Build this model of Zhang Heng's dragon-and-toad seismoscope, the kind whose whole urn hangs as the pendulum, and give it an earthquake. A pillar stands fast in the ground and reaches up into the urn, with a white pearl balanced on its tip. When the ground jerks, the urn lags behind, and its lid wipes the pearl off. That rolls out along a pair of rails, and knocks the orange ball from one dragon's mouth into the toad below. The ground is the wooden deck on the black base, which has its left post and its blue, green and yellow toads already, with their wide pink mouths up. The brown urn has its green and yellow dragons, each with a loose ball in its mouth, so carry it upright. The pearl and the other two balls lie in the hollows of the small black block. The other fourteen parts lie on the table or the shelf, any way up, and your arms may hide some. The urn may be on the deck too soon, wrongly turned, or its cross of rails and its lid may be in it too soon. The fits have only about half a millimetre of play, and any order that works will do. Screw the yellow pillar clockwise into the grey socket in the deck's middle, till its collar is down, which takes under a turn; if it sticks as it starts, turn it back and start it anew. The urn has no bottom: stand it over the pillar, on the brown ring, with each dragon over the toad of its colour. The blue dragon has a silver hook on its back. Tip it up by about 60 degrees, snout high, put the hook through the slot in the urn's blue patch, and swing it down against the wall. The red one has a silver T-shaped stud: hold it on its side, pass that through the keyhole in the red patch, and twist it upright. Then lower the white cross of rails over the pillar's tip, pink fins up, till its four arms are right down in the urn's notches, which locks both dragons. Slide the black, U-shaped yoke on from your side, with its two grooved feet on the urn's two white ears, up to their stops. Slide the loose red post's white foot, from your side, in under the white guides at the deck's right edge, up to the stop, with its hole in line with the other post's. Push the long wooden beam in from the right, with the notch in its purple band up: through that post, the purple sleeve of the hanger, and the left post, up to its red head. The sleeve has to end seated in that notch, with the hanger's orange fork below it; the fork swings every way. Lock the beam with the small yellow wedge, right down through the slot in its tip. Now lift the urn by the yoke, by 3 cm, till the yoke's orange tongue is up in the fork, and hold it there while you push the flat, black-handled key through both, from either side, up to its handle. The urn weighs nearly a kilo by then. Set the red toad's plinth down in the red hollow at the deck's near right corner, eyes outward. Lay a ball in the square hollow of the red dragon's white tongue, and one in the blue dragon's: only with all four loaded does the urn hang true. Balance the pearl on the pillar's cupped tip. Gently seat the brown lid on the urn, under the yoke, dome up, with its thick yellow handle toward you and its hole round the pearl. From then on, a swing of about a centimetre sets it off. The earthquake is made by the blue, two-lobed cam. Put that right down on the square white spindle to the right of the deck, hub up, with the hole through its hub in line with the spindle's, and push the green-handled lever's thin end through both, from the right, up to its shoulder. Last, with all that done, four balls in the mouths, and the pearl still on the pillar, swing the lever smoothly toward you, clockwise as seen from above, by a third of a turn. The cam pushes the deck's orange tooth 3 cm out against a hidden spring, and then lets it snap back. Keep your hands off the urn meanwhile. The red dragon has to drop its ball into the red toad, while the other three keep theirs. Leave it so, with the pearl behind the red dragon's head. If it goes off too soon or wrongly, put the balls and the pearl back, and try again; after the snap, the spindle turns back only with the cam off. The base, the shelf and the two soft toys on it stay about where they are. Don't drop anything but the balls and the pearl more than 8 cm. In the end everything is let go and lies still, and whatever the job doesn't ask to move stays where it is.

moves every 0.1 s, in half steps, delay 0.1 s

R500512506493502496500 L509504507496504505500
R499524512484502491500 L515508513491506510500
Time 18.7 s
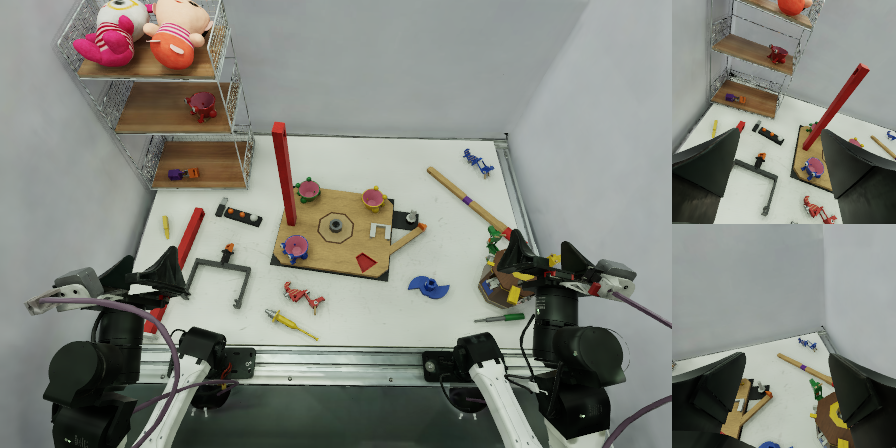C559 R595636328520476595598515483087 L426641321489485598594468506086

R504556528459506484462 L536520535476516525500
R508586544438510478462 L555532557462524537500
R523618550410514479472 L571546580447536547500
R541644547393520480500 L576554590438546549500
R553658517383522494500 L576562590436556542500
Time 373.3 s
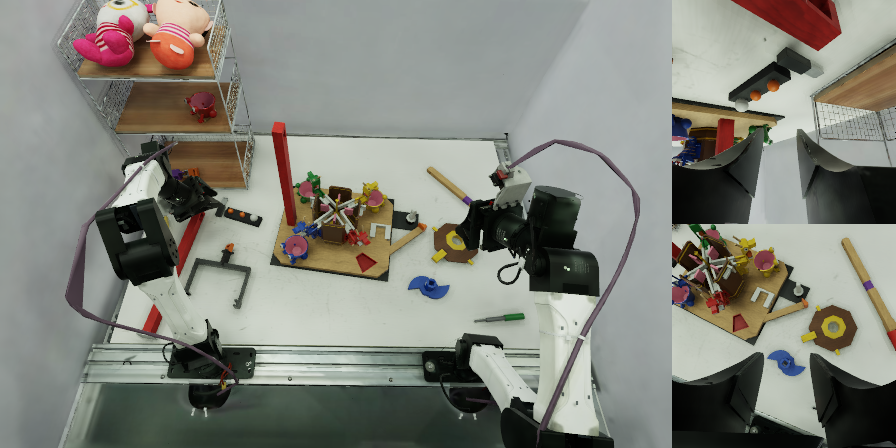C559 R576665351471556577595507530048 L423717398528593522452493587035

L513530489489500489500
L513530489487500488500
L511526489489500489500
L509518490492502492500
L507506491495502495500
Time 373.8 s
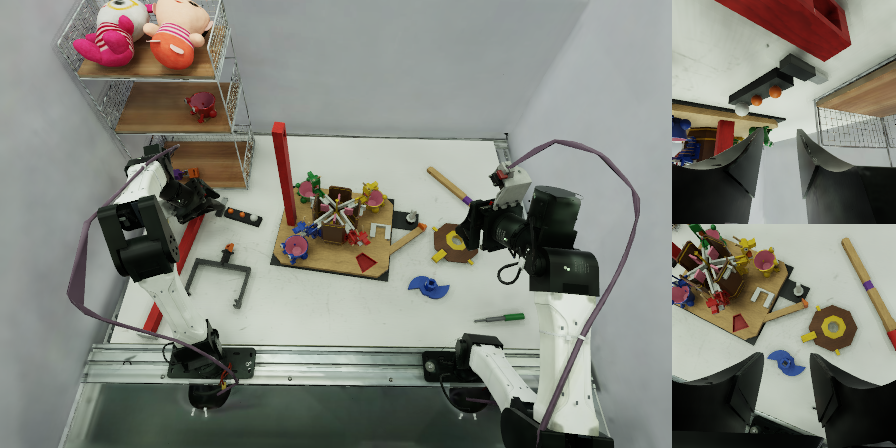C559 R576665351471556577595507530048 L424721398532593519452498588035

L504498493
L502498492
L502498494
hold
hold
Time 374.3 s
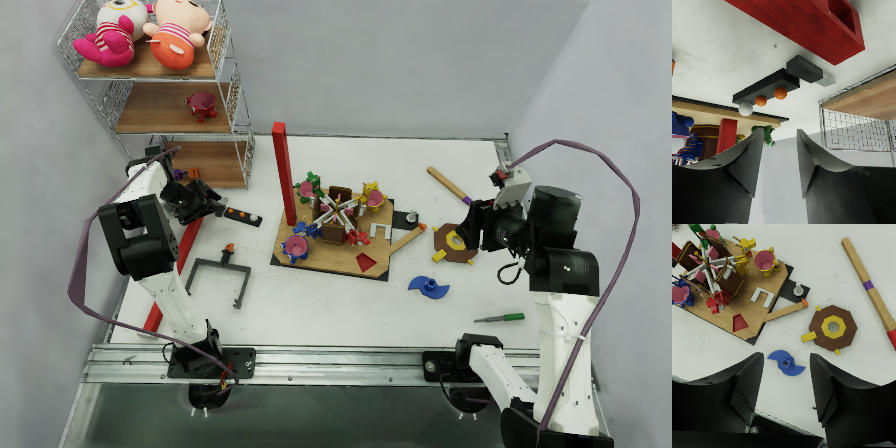C559 R576665351471556577595507530048 L425721397534592518452501588035

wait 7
L498502506
L498506508503498503500
L501522511
L504536514
L508554515
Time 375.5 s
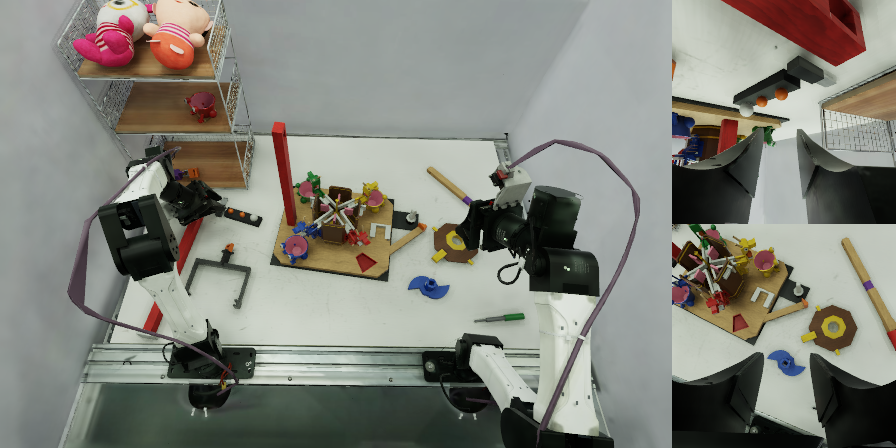C559 R576665351471556577595507530048 L425722397534592518452500588035

L514564516
L517566515
L517558515499496502500
L510540515
L504528516499496502500
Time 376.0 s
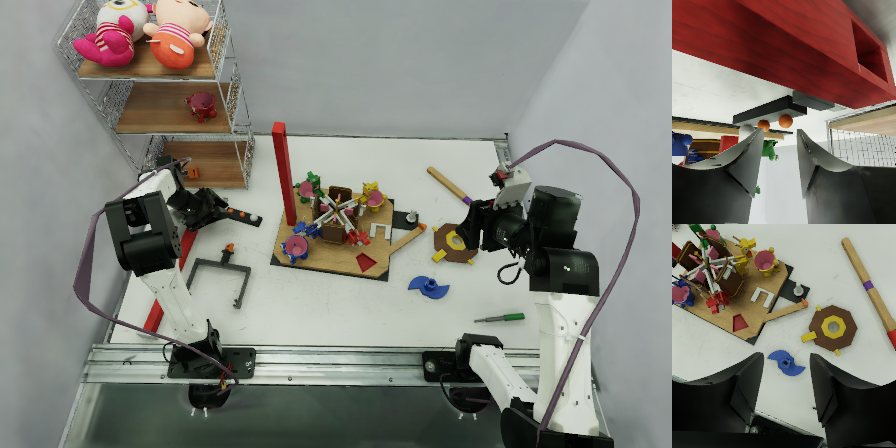C559 R576665351471556577595507530048 L428731397534592517454500589035

L501520511
L500518508
L500512508
L500510508
L500510508
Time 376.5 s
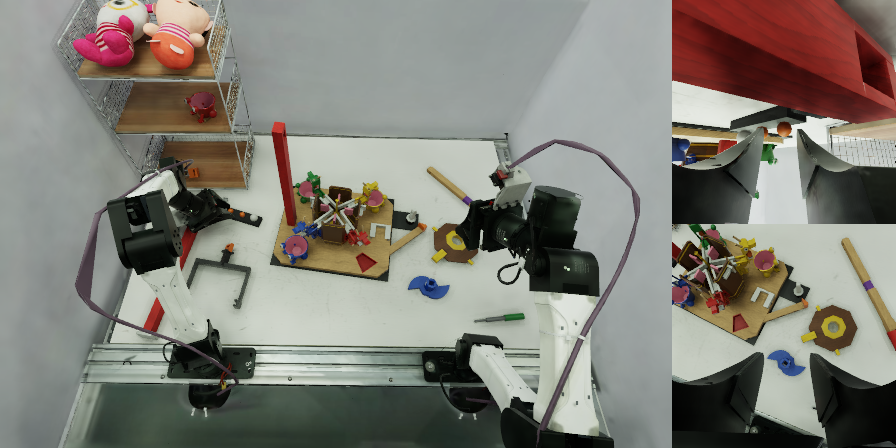C559 R576665351471556577595507530048 L428733397534592517453501588035

L500510508
L500510508
L498508506
L497504503
L498500501
hold
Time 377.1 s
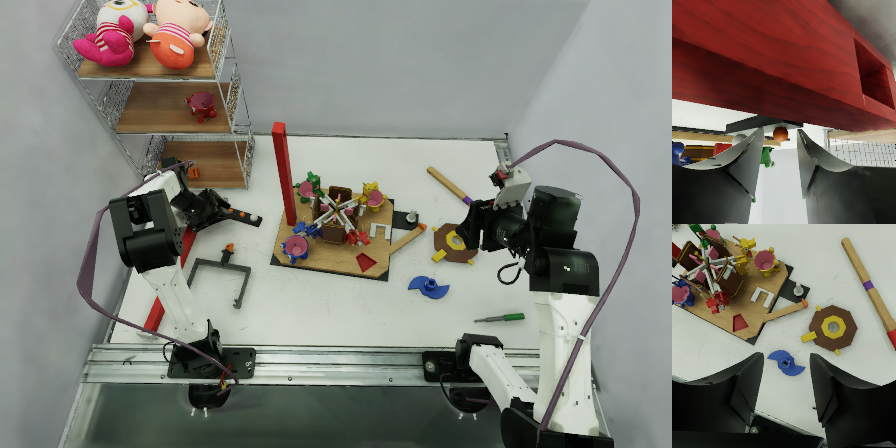C559 R576665351471556577595507530048 L428734398533593517452501588035

hold
hold
L500498500502500501465
L500498500502500501465
L500498500502500501478
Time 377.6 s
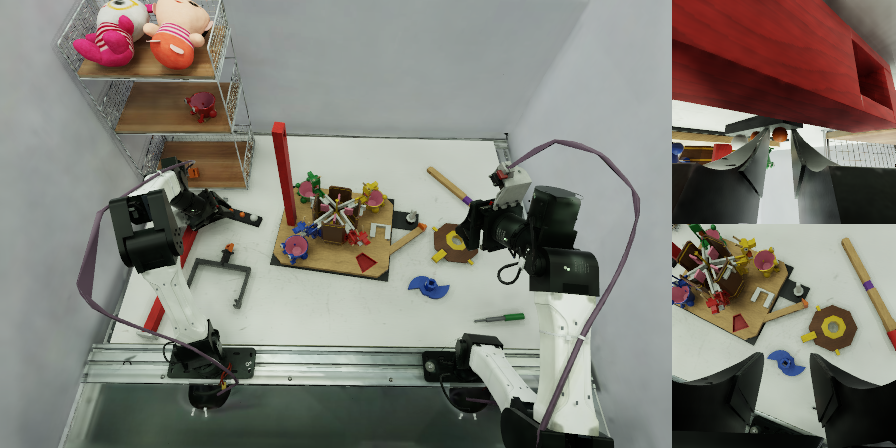C559 R576665351471556577595507530048 L428734399533593518452500588015

L501498498500500500486
L501498498500500500486
L501498498500500500486
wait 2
L501496496
L501494496
L502482492498500499490
L503470490496500499490
L503446490
L502422492
L499414502502500501490
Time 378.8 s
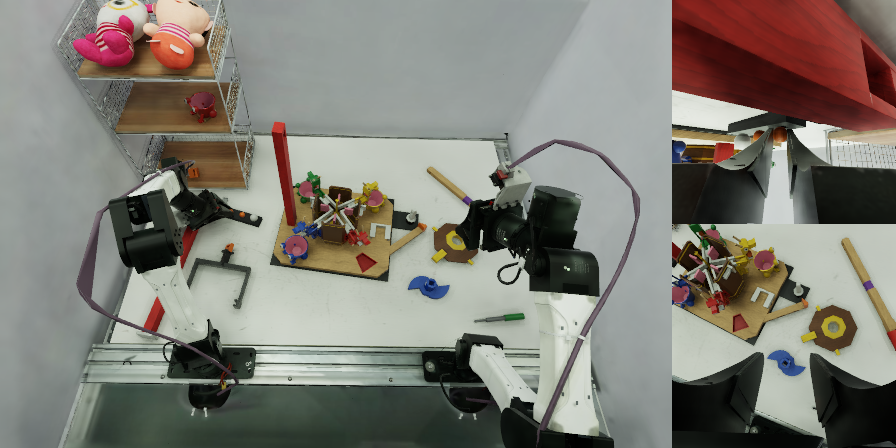C559 R576665351471556577595507530048 L428732397534593514452504588015

L497414512508500502490
L498436508506500502490
L499456504
L499470502
L499472504
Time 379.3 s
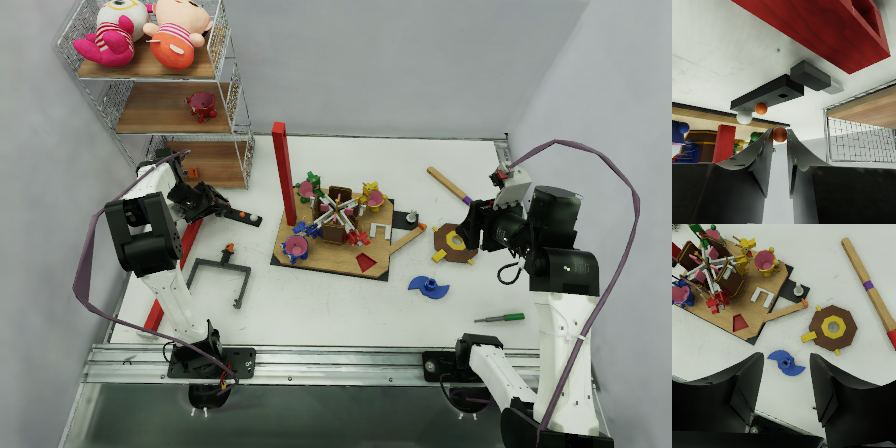C559 R576665351471556577595507530048 L428725397533593516452502588015

L498472508
L498472508
L498474508
L499482504
L500488500
